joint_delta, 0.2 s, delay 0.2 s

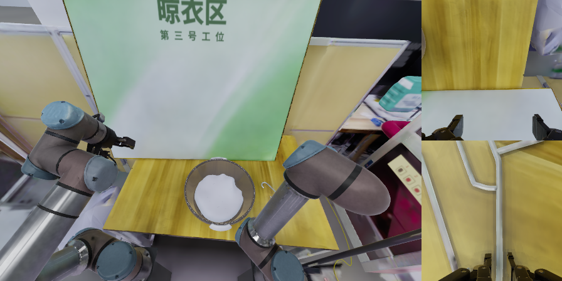R joints 44 -69 113 -127 -88 25, 454 -570 15, -5 9 -99, 94 34 -2, 22. L joints 73 -126 112 -102 -82 -15, 370 368 404, 45 0 -89, 0 100 0, 87. Camera -81 -21 942, 69 2 -72, 5 -100 2

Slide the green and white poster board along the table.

R499475486538501499503
